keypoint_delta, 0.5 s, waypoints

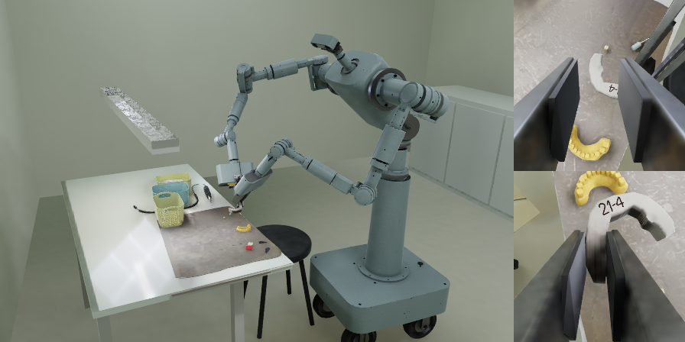R -72 793 1768, 14 81 -57, -97 -1 -25, 13. L -77 749 1712, -49 79 37, 60 -1 80, 26. Camera 866, 0 34 94, 100 0 0

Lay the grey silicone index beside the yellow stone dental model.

R500500500488500497512500503 L472539520491499492498498498
